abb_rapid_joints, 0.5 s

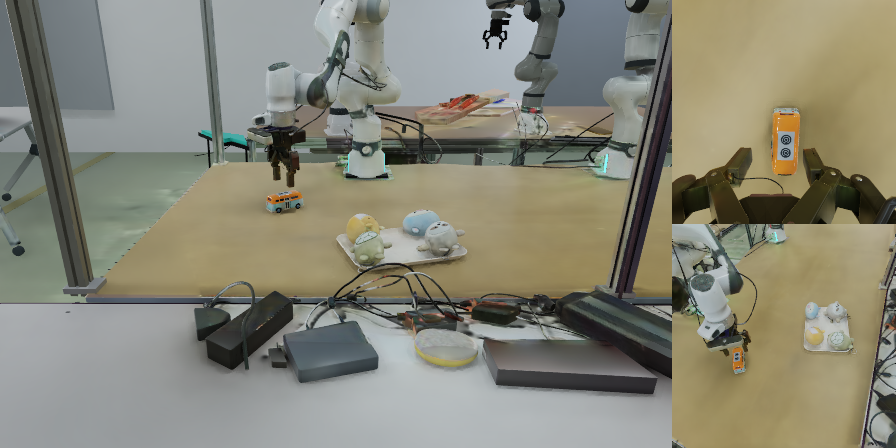R joints -2 12 -31 -131 8 141 14, 435 -290 95, -3 0 -100, -79 -62 2, 65. Camera 1964 -117 550, -93 0 -36, 0 100 0
MoveAbsJ [-2.2,11.8,-30.9,-131.4,7.8,140.7,14.1], vmax, fine, tool0;
g_MoveTo 64.6;

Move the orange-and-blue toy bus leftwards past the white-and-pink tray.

MoveAbsJ [-1.8,11.3,-31.6,-133.0,8.6,142.8,16.3], vmax, fine, tool0;
